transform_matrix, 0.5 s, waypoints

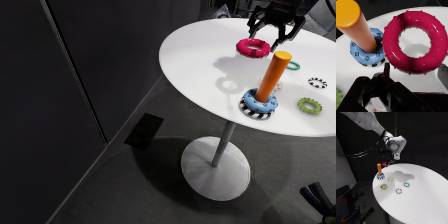R 637 52 155, -15 48 -86, 97 24 -3, 73. Camera 284 527 414, 62 -29 -73, -42 -91 1
matrix: -0.195 0.970 -0.146 0.637 0.842 0.242 0.482 0.052 0.503 -0.029 -0.864 0.155; gripper: 0.073

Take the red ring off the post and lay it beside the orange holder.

matrix: -0.198 0.973 -0.119 0.669 0.844 0.231 0.484 0.052 0.498 -0.005 -0.867 0.062; gripper: 0.036
